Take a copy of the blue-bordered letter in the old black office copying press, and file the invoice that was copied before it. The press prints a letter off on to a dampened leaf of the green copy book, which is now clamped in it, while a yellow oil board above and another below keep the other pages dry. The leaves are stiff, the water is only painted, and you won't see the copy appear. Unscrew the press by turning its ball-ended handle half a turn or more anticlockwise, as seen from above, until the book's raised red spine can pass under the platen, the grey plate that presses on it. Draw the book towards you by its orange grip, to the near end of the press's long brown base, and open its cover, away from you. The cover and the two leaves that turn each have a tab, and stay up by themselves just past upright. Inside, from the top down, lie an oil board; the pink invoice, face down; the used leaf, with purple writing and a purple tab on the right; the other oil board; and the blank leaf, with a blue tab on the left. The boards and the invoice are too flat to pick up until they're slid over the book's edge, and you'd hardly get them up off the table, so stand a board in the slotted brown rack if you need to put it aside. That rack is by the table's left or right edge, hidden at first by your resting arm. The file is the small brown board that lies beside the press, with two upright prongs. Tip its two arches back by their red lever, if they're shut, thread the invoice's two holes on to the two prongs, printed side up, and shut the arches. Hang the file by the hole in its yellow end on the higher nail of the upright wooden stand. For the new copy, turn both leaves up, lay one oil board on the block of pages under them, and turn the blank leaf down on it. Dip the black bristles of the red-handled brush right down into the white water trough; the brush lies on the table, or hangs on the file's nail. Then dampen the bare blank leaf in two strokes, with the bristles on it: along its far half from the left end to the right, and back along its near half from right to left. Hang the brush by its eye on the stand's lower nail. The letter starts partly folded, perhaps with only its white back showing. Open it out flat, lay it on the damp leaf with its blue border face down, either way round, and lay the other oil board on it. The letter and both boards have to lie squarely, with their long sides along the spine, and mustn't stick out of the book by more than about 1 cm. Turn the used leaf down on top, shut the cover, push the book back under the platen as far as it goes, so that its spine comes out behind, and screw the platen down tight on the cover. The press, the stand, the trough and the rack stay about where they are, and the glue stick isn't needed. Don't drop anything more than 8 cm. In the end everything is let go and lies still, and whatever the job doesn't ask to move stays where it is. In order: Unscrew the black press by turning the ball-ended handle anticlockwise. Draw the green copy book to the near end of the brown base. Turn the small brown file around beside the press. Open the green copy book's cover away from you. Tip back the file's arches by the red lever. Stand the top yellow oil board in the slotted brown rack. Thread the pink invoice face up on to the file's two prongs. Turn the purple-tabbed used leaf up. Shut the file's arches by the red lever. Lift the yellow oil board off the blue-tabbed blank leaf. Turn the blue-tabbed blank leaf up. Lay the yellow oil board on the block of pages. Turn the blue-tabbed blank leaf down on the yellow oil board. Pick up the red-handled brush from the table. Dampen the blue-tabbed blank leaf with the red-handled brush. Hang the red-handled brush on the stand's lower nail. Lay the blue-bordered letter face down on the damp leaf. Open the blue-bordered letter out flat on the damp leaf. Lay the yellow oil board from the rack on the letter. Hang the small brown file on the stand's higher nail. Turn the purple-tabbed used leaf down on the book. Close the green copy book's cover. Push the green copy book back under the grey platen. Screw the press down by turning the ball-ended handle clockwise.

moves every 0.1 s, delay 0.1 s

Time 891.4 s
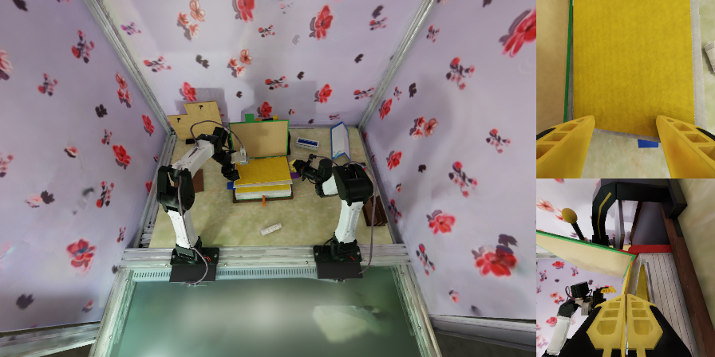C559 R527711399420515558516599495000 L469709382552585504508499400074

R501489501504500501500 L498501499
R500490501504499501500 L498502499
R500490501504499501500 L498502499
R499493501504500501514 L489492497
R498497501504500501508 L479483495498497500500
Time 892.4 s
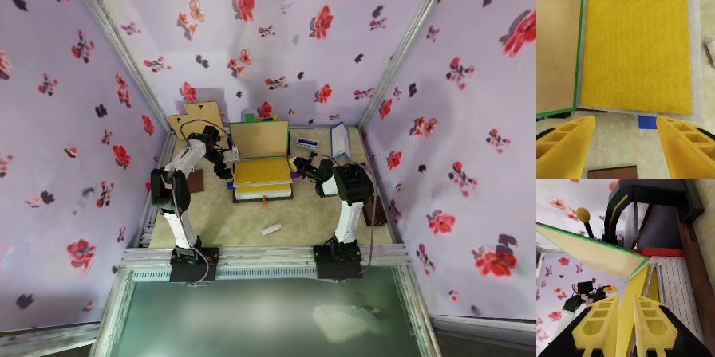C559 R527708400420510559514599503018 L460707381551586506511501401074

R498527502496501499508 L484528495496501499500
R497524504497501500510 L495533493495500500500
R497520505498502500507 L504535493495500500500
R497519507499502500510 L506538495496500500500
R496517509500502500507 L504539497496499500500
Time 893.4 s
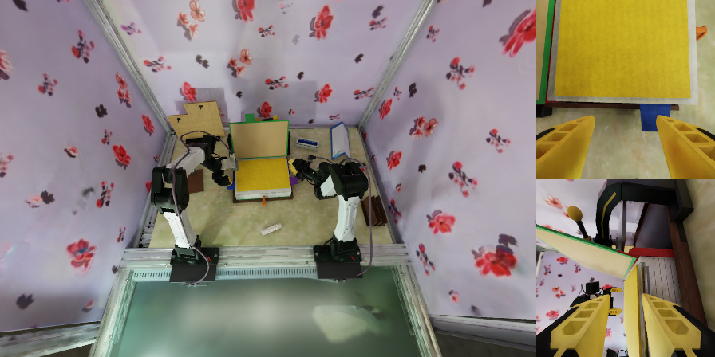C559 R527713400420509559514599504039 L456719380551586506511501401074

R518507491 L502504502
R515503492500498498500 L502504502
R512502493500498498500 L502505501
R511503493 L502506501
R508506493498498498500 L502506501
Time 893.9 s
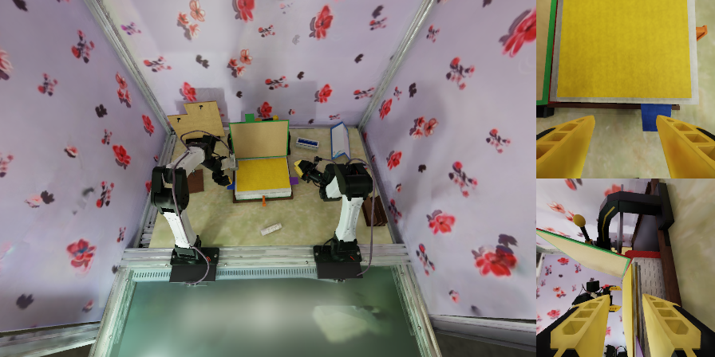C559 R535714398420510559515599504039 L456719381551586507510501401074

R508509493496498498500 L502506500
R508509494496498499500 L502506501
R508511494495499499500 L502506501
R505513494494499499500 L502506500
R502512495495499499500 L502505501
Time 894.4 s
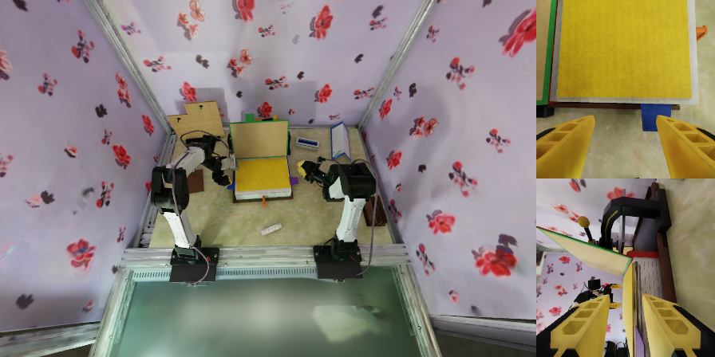C559 R538713396420510559515599504039 L456719381551586507510501401074

R500511497495499499500 L502506501
R500512497495499500500 L502506500
R500513498495500501500 L502506500
R500513498495500501500 L502506500
R501513498495500501500 L502506500
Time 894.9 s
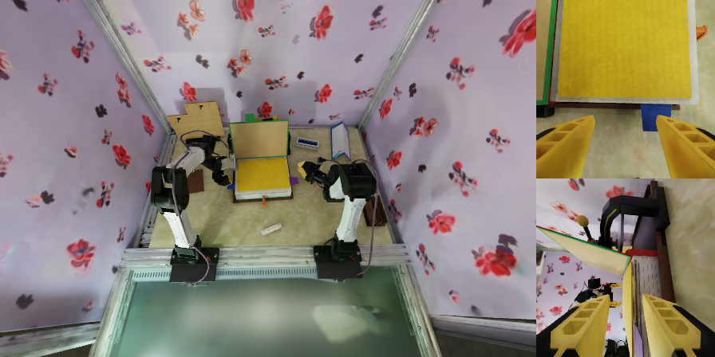C559 R538713396419510558514599504039 L456719381551586507510501401074

R501514498495500500500 L502506500
R501514498495500500500 L502506500
R501514498495500500500 L502505500
R501514498495500500500 L501503500
R501515498495500500500
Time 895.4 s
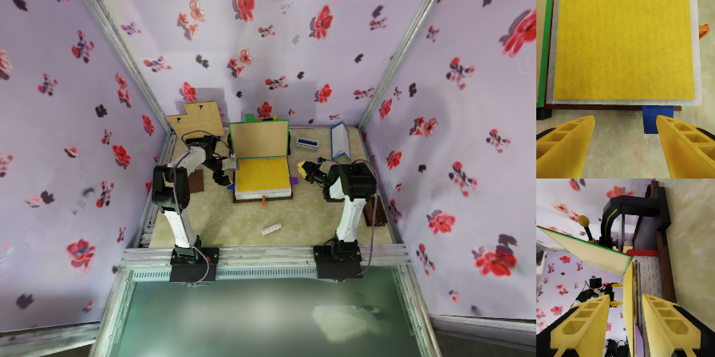C559 R538713396419509558514599504039 L457720381551586505510500400074

R500515498495500500500
R500514498495500500500
R500514498495500500500 L500501498
R500514498495500500500 L500501498
R500514498495500500500 L500501498
R500514498495500500500 L500501498
R500513499495500500500 L500501498
R500510499496500500500 L500501498
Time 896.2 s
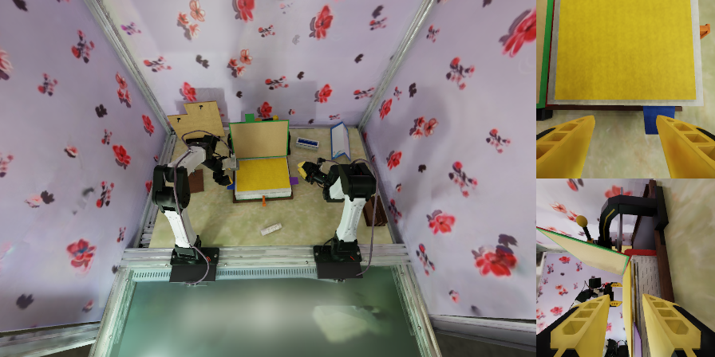C559 R538714395419510558514599502039 L457720381551586506510501400074

R500506499 L500501498
R500505500 L500501498
R500505500
R500505500
R500505500
R500505500
R500504500
R500503500
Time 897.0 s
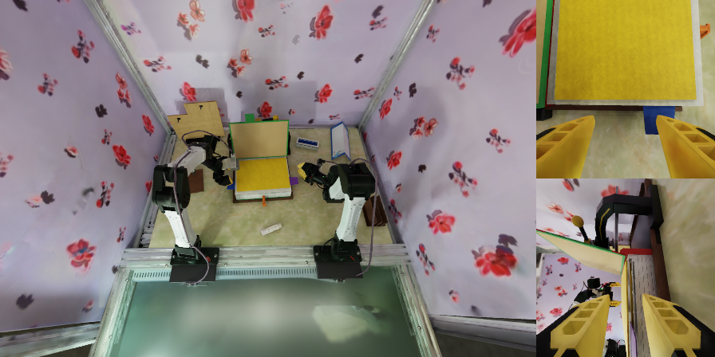C559 R538716395419511558514599501039 L457720381551586505510501400074

hold
hold
R493500509 L502502502499498500500
R485499518499502500500 L504503506499496501500
R481499522 L506503507499497501500
R480498522 L506501509501497501500
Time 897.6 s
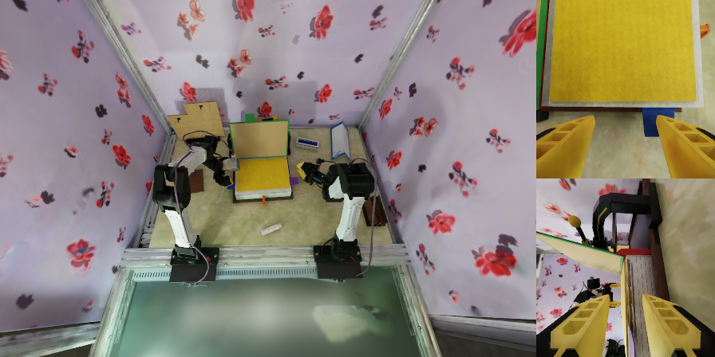C559 R536716397418512557514599500039 L458721381551586504510499400074

R483500520500504500500 L508499510502497501500
R486500520500505500500 L509498510503497502500
R486499520500505500500 L512500512503497502500
R485498521500504500500 L516501512504497501500
R490498517501504500500 L523500512504498500500
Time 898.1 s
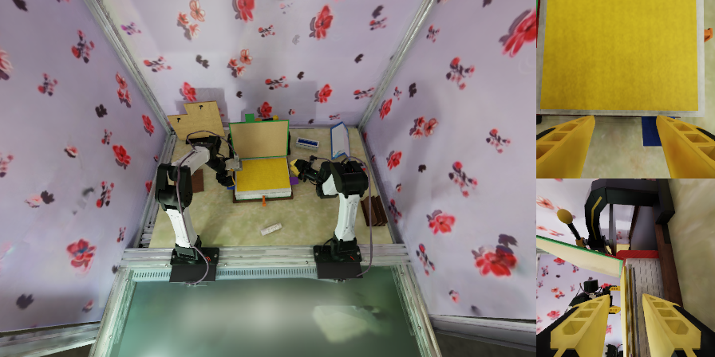C559 R530717401418512556514599500039 L460722380550587503512496401074

R495498514500504500500 L529501511504499499500
R503500505500504500500 L534501512504500498500
R506501501500503500500 L539501512505501496500
R506501499 L540502512505502494500
R503500499 L543502513506503492500
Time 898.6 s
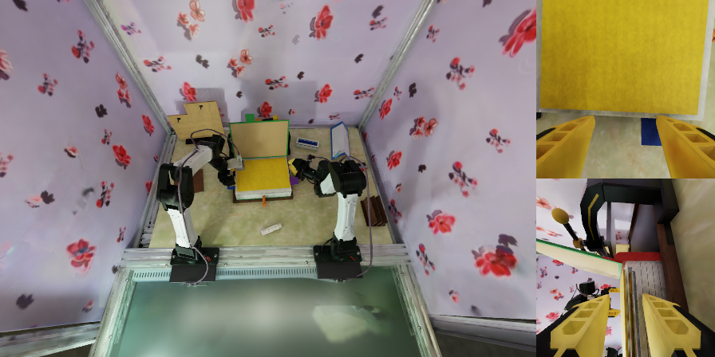C559 R527718402418512556514599499039 L460722381542591503516495401074

R503498502 L546502513506504490500
R503496504502502500500 L549502513506505489500
R503496504502502500500 L551502513507505488500
R503496504502502500500 L552502513507506487500
R502496503502502500500 L551502513508507486500
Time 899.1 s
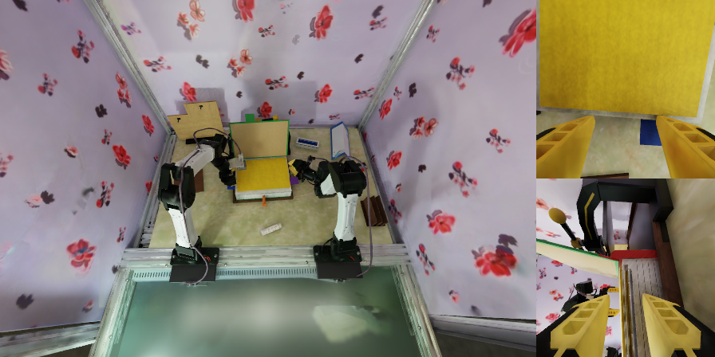C559 R528719401418513556514599498039 L461722381538593503520495402074

R502496503502502500500 L551502513508507485500
R502496503502502500500 L552501511508509484500
R502496503502502500500 L552500508507511483500
R502496503502502500500 L552500508507511483500
R502496503502502500500 L552500508507511483500
R502496503 L552500508507511483500
R501496502 L552500508507511483500
R501496502 L552500508507511483500
R500497501 L552500508507511483500
R500497501 L552500508507511483500
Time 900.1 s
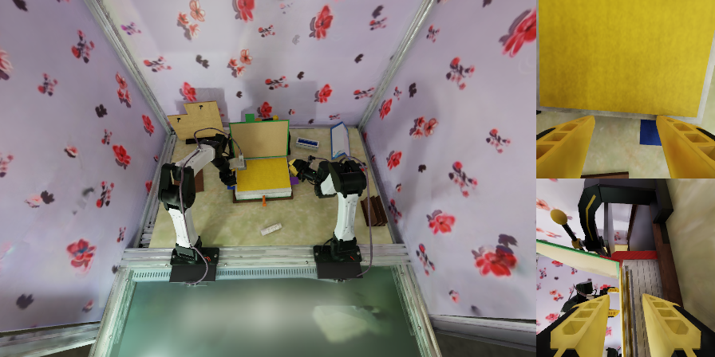C559 R528719402418513556514599498039 L461722381537593503520495402074

R500497501 L552500508507511483500
R500498501 L552500508507511483500
R500498501 L552500508507511483500
R500498501 L552500508507511483500
R500498501 L552500508507511483500
R500498501 L552500508507511483500
R500498501 L552500508507511483500
L552500508507511483500
L552500508507511483500
L552500508507511483500
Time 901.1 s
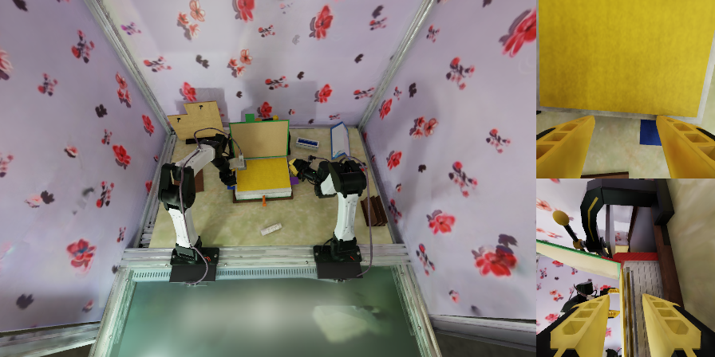C559 R528718402419512557514599499039 L461722381537593503520495402074

L538499502505510483500
L526499497504509483500
L520499494503509483500
L511498493503509483500
L504497492503508486500
L499496492503508489500
L500496494503506493500
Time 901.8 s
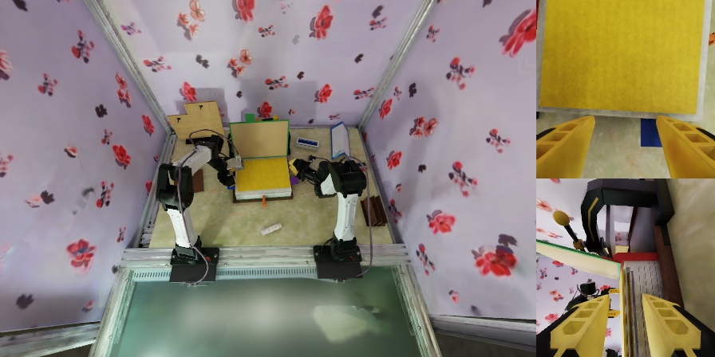C559 R528718402419512557514599499039 L460722380547588502516494402074

L498494495503504495500
L496492497503503496500
L495490498503502497500
L494488499503501497500
L495488499503501497500
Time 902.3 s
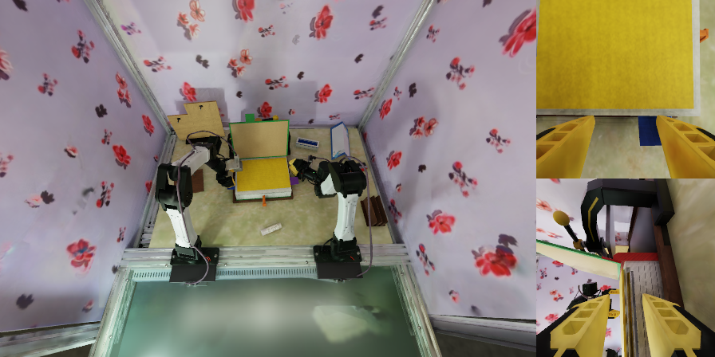C559 R528718402419512557514599499039 L460722379550587501511494401074

L495488499503500497500
L497490502504500498500
L499491505505500499500
L501492507505501499500
L502492510506501500500
L501492510506501500500
L500492510506500500500
L500492510506500500500
L500492510506500500500
L500492510506500500500
L500492510506500500500
L500492510506500500500
L500492510506500500500
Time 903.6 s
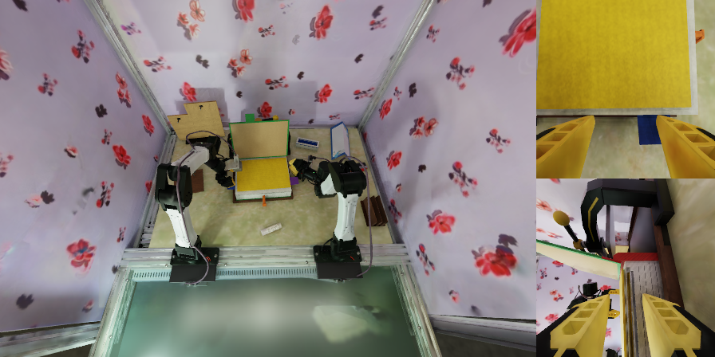C559 R528718402419512557514599499039 L460721380551586501510495401074

L499494507505500500500
L499495504503500500500
L499496502
L499496501
L499496501
L498496501
L498496501
L499496501
L499496501
L499496501
L499496501
L499496501
L499496501
L499496501
L499496501
L499497500
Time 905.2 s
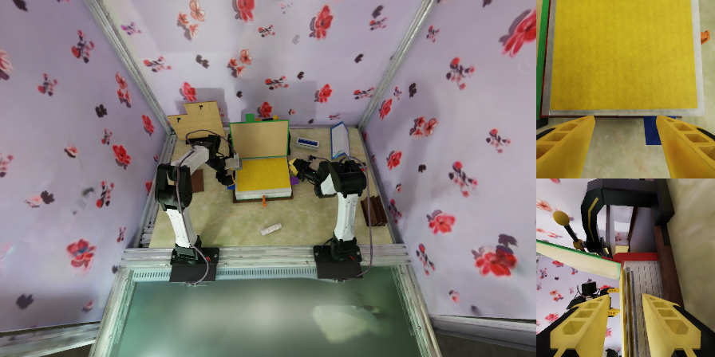C559 R528718402419512557514599499039 L460720381552586504510498400074

L498499500
L499500500
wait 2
L501501502500498501500
L503502505500496501500
L504502505500496502500
L506503504499497502500
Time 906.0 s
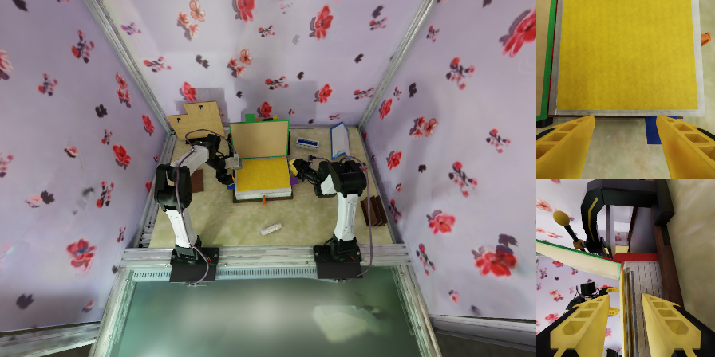C559 R528718402419512557514599499039 L461720382552585505510500401074

L506503503499497502500
L506503503499497502500
L505505502498497502500
L506506502498498502500
L506506502498498502500
